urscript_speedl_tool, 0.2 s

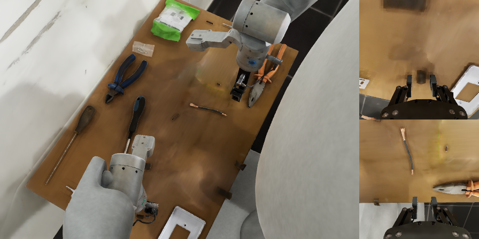R 144 760 417, 0 100 0, 48 0 88, 23. L -91 841 150, 0 100 0, 99 0 -14, 30. Camera 862, 0 91 41, 100 0 0

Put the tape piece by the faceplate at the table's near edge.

speedl(in_tool([0.000, 0.000, 0.000, 0.00, 0.00, 0.00]), a=5) # right
rq_move(172) # right
speedl(in_tool([0.005, 0.001, 0.008, 0.00, 0.00, 0.04]), a=5) # left
rq_move(147) # left
